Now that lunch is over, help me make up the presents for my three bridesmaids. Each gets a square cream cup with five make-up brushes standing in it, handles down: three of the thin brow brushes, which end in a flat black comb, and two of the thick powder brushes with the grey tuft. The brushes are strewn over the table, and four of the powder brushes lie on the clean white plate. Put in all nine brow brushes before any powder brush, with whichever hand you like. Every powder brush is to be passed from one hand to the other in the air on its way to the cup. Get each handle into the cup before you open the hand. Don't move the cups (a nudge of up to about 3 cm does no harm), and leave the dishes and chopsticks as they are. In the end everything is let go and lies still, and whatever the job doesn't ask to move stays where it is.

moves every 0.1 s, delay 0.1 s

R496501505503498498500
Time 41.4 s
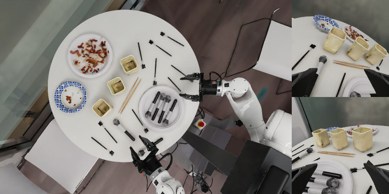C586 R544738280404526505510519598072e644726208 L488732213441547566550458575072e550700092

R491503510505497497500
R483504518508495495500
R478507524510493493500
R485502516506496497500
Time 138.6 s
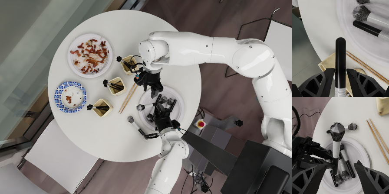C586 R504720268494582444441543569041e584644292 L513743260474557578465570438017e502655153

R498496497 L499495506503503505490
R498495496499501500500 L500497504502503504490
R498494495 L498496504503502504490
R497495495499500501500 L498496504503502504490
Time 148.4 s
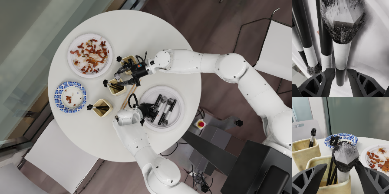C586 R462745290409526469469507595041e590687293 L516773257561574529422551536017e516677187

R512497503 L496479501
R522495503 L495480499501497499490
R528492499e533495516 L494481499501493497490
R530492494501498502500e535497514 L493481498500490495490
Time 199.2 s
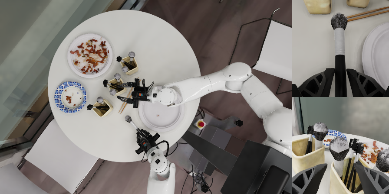C586 R466742273406534507504489599041e604706288 L491764222454572551576502565017e514685115

R519487495495491499500 L495485510511503510490
R518488493494488498500 L493485512512503512490
R516487495494486497500 L493489511512504512490
R514485495493485498500 L492491511512504512490
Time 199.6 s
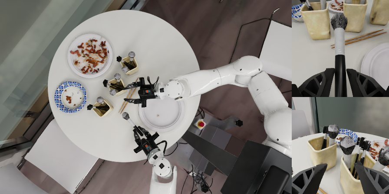C586 R474738269408538487486498599041e612701293 L487757227446553565578504562017e516687113

R512485496492485498500e509490507 L491491511512503512490
R511488497492485497500e504492505 L491492513512503512490
R509488499493485497500 L490492513512503512490
R508489499493485497500 L490492512512503512490
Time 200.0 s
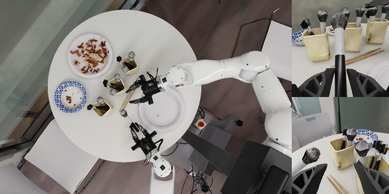C586 R479732265416538460462511592041e613697296 L482751233441528576580508559017e517691115

R507489498493485497500 L490492512511503513490
R506492497493485496500 L490493512511503513490
R504493496493485496500 L490492511512503513490
R503494497493487497500 L491493509511503511490
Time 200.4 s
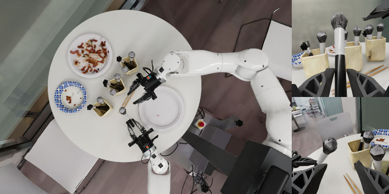C586 R483727262431536437442523578041e608693297 L479747238442502581581514557017e517696120

R501498500496492498500 L494497505506502507490
R500498500497493498500 L495496504506501507490e506513508
R501497496495490498500 L495493506509502509490e507517511
R499498496496493498500 L496496504507501506490
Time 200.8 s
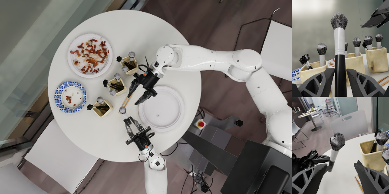C586 R484725260442532425431531566041e601692296 L477744241446486583581517556017e519701125

R498501498499497499500 L496499501503500503490
R498500496499497499500 L498498501502500502490
R498500495499497499500 L499498501503501502490
R498500496 L500498501503501502490
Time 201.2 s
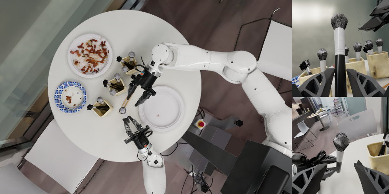C586 R483725258447531421429534562041e596692294 L476744241447480582581518556017e520704127

hold
hold
hold
hold
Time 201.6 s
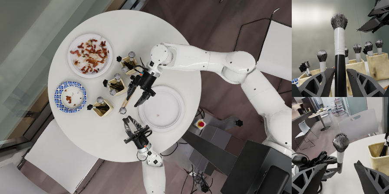C586 R483725258447532421429534562041e594692294 L476744241447479582581518556017e520704128

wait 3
R496503494
R492506487
R487509479
R484512476
R486511478
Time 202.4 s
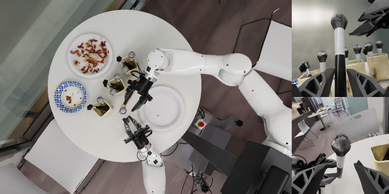C586 R478728249447532421429533562041e591693291 L476744241447479582581518556017e520704128

R489509484
R493507491500500499492
R496505494499499500492 Le505504496
R498503499500500500462 Le505505496
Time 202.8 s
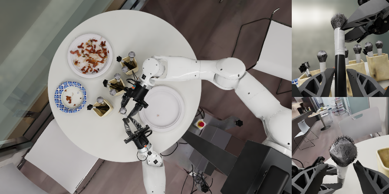C586 R475730244448531421428534561035e587695288 L476743242448478582581518556017e520705128

R499501501500501500465 L498501499
R500500501500500500481 L499500500
R501500501500500500482
R501500501500500500482
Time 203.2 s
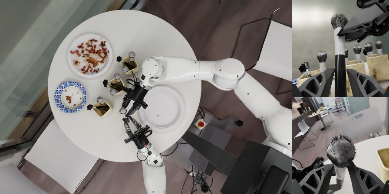C586 R474730244447532421428534561018e587695288 L476743241448478582581518556017e521705127

R500500500500500500482
L500500500499500500526
L499500500499500500526
L500500500500500500520
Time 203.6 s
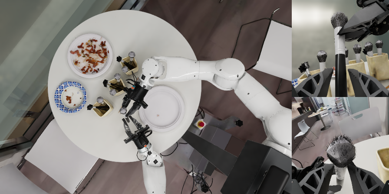C586 R474730244447532421428534561018e587695288 L475744241447479582581519556038e521706127

Le505505498
Le505505498
hold
L504499495
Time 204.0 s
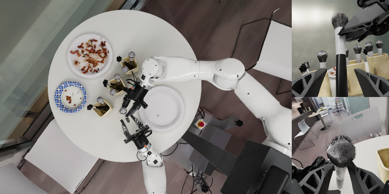C586 R474730244447532421428534561018e587695288 L475743241447479582581519556041e522706125

L508498490
L514497482
L519497477
R500494503502503500490 L518495478
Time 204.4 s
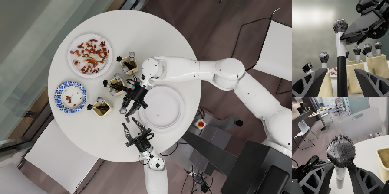C586 R474730244447532421428534561018e588694288 L480742234447479582580519557041e523704120

R499488506504505500490 L517493482
R492475504506508500490 L515491484
R483469502508510500490 L515491483e510495479
R477466498509511502490e499499500 L515490483e511494479
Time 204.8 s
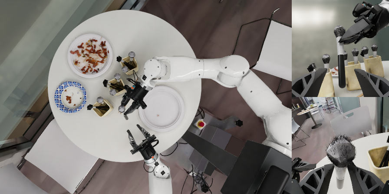C586 R470724247439540432438529573018e590693290 L486739227447479582580519556041e525700112

R474471497510512502490e493502495 L513488484
R485481495506507502490 L508491491
R483482495506507501490 L507491492
R474482498509512500490 L509488490
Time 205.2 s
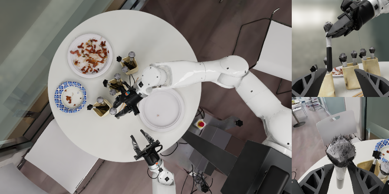C586 R462718248429548448450519585018e587693289 L490735222447479582581518556041e528697106

R482481493506507501490 L507492493
R482483494506507501490 L507491494
R475484499509511500490 L508489492
R482483493506507501490 L506492494
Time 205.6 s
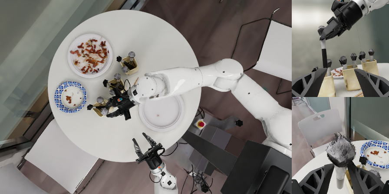C586 R452711245423553464463508592018e581692285 L492731218447479582580519557041e528694103

R485487499505507501490 L505493497
R483489501507509500490 L504493497
R484487496506507501490e483488491 L504493497
R490490499504504501490e491487498 L503495498
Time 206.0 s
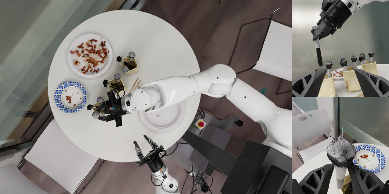C586 R446706244419554477473500596018e574691280 L493729217447479582580518557041e529692101

R492495501504504500490 L503496499
R492495499504505500490 L502496499
R493494498503504500490 L502496499
R493493500503504500490e493488498 L502496499
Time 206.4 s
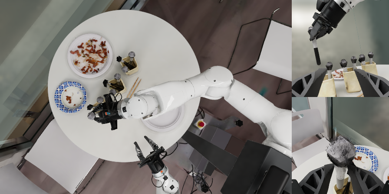C586 R443705244418556486479494598018e571688278 L494728216447479582580518556041e529691100

R494494501503504500490e494486500 L502497500
R494495500504504500490 L502496500
R493496500504505500490 L502494500
R496497499502503500490 L501495500
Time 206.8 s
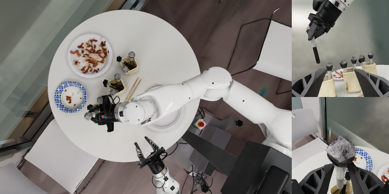C586 R440703245418556494486489598018e568685276 L495726215447479582581518556041e529690099

R499497500e499494501 L501497501
R499498502e500495503 L500498501
R499499502 L500498501
L500498501
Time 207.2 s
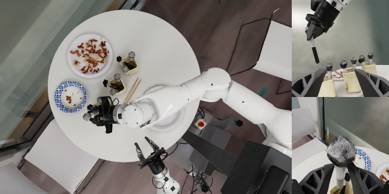C586 R440703245418556495487489599018e567684275 L495726215447479582581518556041e529689099

L500498501
hold
hold
R500509500
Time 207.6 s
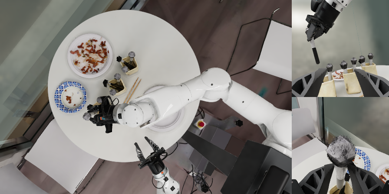C586 R440703245418556495487489599018e567684275 L494726216447479582581519556041e529689099

R500519499
R501532501
R501537502
R502536502
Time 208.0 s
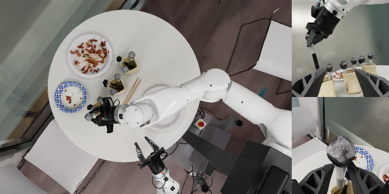C586 R440713244417556495487489599018e568687275 L495726216447479582581519556041e529689099

R501536502
R501537502e503508499
R501538502
R501537502
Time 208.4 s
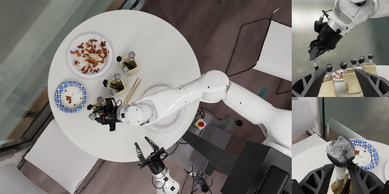C586 R440727244417556495487489599018e570692274 L495726216447479582581519556041e529689099

R501538502
R501534500
R501529501
R501526501
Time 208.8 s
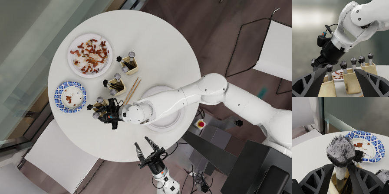C586 R440740244417556495487489599018e570695272 L495726216447479582581519556041e529689099

R501520501e502511493
R501514501e502509494
R500505501500500500524
R500501502500500500524
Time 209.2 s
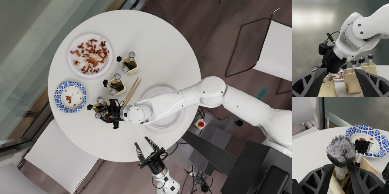C586 R440746244418556495486489598022e571698270 L495726216447479582581519556041e529689099

R500500501500500500519
hold
hold
hold
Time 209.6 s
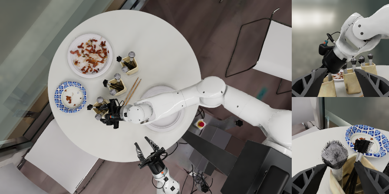C586 R440746244418556495486489598041e572698271 L495726216447479582581519556041e529689099

R506498502
R513496503
R523490502
R530485500
R533478500
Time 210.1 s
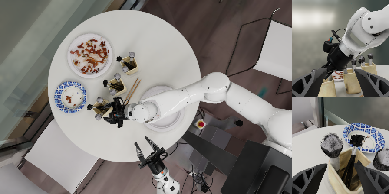C586 R449742247418557496487488598041e578700277 L495726216447479582581519556041e529689099

R535473500
R527472500
R519474498
R511480498
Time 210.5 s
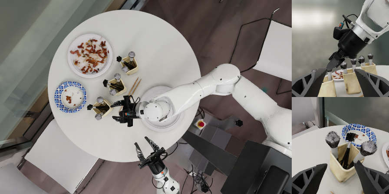C586 R460732247418557495486489598041e586700284 L495726216447479582581519556041e529689099

R505485499
R502492499
R500496500
hold
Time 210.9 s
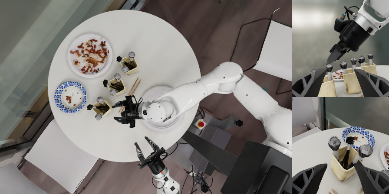C586 R461729247418556495486489598041e588700285 L495726216447479582581519556041e529689099

hold
hold
hold
hold
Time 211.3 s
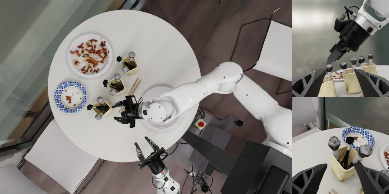C586 R461729247418556495486489598041e588699285 L495726216447479582581519556041e529689099

hold
hold
hold
hold
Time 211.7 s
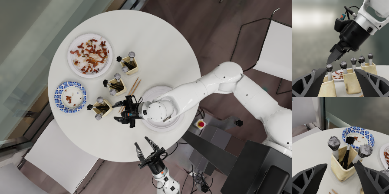C586 R461729247418556495486489598041e588699285 L495726216447479582581519556041e529689099

hold
hold
hold
hold
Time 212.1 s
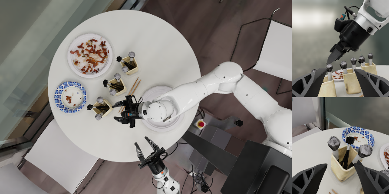C586 R461729247418556495486489598041e588699285 L495726216447479582581519556041e529689099

done
